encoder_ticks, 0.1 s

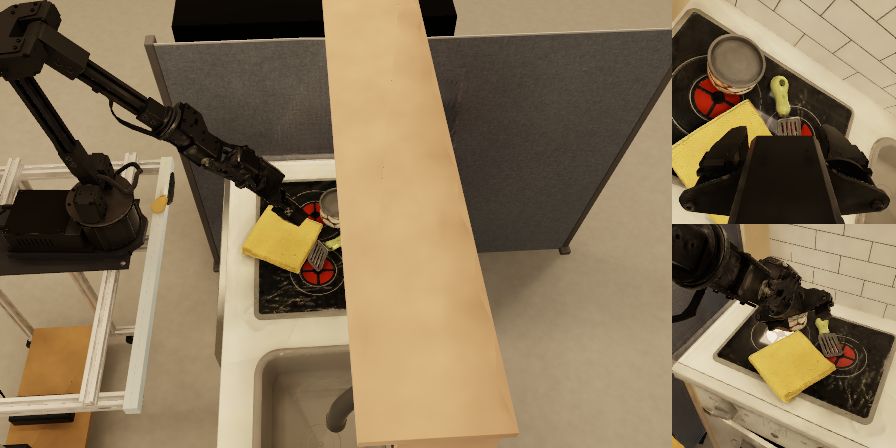R joints 1 -9 56 5 -1 -39, 288 1 106, 67 -1 -74, 42 -82 39, 56. Camera 357 -598 871, 0 60 -80, 100 0 0
2055,1951,2686,2100,2032,1599,56

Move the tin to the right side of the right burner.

2130,2059,2747,2109,1770,1720,56
